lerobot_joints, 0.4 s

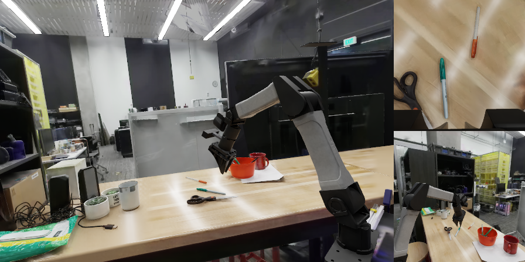R joints -8 112 93 -43 -10 -17, 445 -45 95, 48 12 -87, 20 -98 -2, 25. Camera -109 558 359, 76 -64 -11, -65 -76 -8
{"j1.pos": -8.1, "j2.pos": 112.0, "j3.pos": 92.9, "j4.pos": -42.9, "j5.pos": -10.5, "j6.pos": -16.8, "grip.pos": 33}

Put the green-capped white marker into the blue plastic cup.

{"j1.pos": -5.2, "j2.pos": 114.0, "j3.pos": 90.3, "j4.pos": -43.2, "j5.pos": -8.9, "j6.pos": -19.2, "grip.pos": 32}
